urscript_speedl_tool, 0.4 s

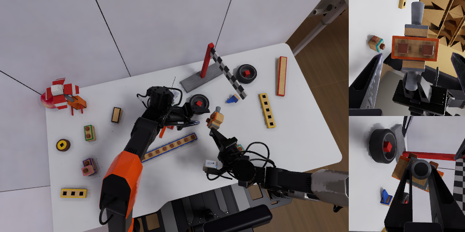R 134 660 130, -49 32 81, -4 -94 35, 17. L 95 658 186, 91 39 11, 35 -90 28, 77. Camera 823, 0 96 28, 100 0 0

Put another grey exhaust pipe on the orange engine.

speedl(in_tool([-0.015, 0.005, -0.020, 0.08, 0.61, 0.27]), a=5) # right
rq_move(255) # right
speedl(in_tool([-0.014, 0.002, 0.000, 0.27, 0.16, -0.33]), a=5) # left
rq_move(40) # left
